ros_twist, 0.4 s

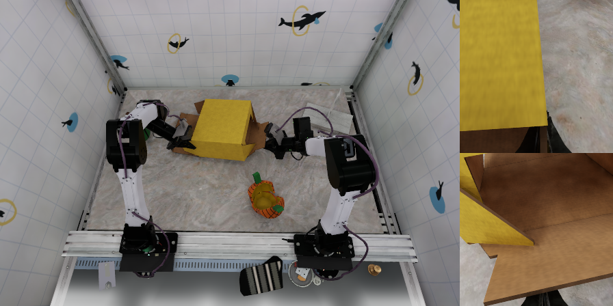R 382 -114 58, 28 80 -53, 92 -38 -9, 0. L 365 174 80, -21 -78 -59, -97 24 3, 3. Camera -165 -14 946, 50 4 -87, 2 -100 -3

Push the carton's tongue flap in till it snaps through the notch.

right_twist: {linear: {x: 0.001, y: 0.003, z: 0.003}, angular: {x: 0.00, y: -0.02, z: 0.02}}
right_gripper: {position: 0.000}
left_twist: {linear: {x: 0.000, y: -0.001, z: 0.001}, angular: {x: 0.00, y: 0.00, z: 0.00}}
left_gripper: {position: 0.000}
